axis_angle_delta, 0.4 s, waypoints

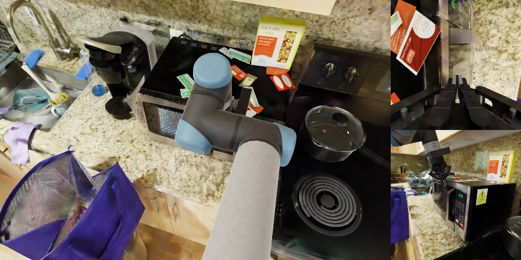R 649 -69 275, 31 -13 -94, -91 24 -33, 1. Camera 168 -19 871, 60 3 -80, 5 -100 0

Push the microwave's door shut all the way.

position: -1.0 0.2 0.5; rotation: -0.66 -0.74 -0.13 0.1; gripper: 0.0
